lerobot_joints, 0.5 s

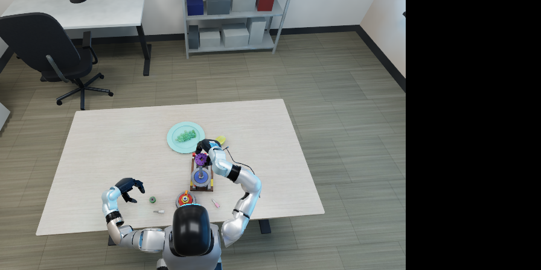R joints -107 -54 67 -5 32 64 18, 333 -49 300, -27 71 -65, 95 29 -8, 61, tips -57 46 113, -56 118 120, -62 49 36. L joints -20 49 17 30 5 -36 -58, 240 263 143, -35 -47 -81, 82 -57 -3, 42, tips 4 55 125, 4 107 131, 42 42 54. Camera -154 -32 1215, 56 -3 -83, -7 -100 -1
{"right_j1.pos": -106.7, "right_j2.pos": -54.3, "right_j3.pos": 67.5, "right_j4.pos": -4.7, "right_j5.pos": 32.5, "right_j6.pos": 63.9, "right_j7.pos": 18.0, "right_grip.pos": 61, "right_thumb_x.pos": -57.4, "right_thumb_y.pos": 46.1, "right_thumb_z.pos": 112.5, "right_index_x.pos": -56.2, "right_index_y.pos": 117.9, "right_index_z.pos": 120.1, "right_middle_x.pos": -62.0, "right_middle_y.pos": 48.8, "right_middle_z.pos": 35.9, "left_j1.pos": -20.3, "left_j2.pos": 49.1, "left_j3.pos": 17.4, "left_j4.pos": 30.1, "left_j5.pos": 5.0, "left_j6.pos": -35.7, "left_j7.pos": -58.4, "left_grip.pos": 44, "left_thumb_x.pos": 3.7, "left_thumb_y.pos": 55.1, "left_thumb_z.pos": 124.8, "left_index_x.pos": 4.0, "left_index_y.pos": 106.7, "left_index_z.pos": 131.4, "left_middle_x.pos": 41.8, "left_middle_y.pos": 41.8, "left_middle_z.pos": 54.1}

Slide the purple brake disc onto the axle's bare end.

{"right_j1.pos": -102.9, "right_j2.pos": -53.2, "right_j3.pos": 66.5, "right_j4.pos": -5.6, "right_j5.pos": 32.3, "right_j6.pos": 62.7, "right_j7.pos": 14.3, "right_grip.pos": 46, "right_thumb_x.pos": -57.4, "right_thumb_y.pos": 46.1, "right_thumb_z.pos": 112.5, "right_index_x.pos": -56.2, "right_index_y.pos": 118.1, "right_index_z.pos": 120.1, "right_middle_x.pos": -62.0, "right_middle_y.pos": 48.8, "right_middle_z.pos": 35.9, "left_j1.pos": -20.3, "left_j2.pos": 49.1, "left_j3.pos": 17.4, "left_j4.pos": 30.1, "left_j5.pos": 5.0, "left_j6.pos": -35.7, "left_j7.pos": -58.4, "left_grip.pos": 50, "left_thumb_x.pos": 3.6, "left_thumb_y.pos": 55.5, "left_thumb_z.pos": 124.7, "left_index_x.pos": 3.8, "left_index_y.pos": 106.2, "left_index_z.pos": 131.3, "left_middle_x.pos": 41.8, "left_middle_y.pos": 41.8, "left_middle_z.pos": 54.1}
